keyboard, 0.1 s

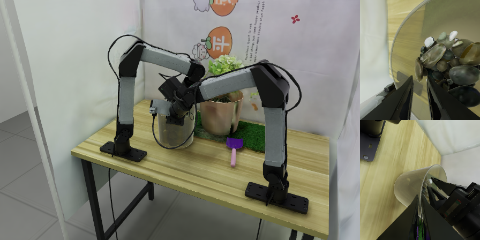R -35 522 1001, -27 65 71, 13 -71 69, 7. L -43 538 1078, -44 83 34, 83 52 -20, 28. Camera 676, 0 47 88, 100 0 0

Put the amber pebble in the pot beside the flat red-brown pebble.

R> d1 f2 l1 x5 L> a1 f2 w1 j1
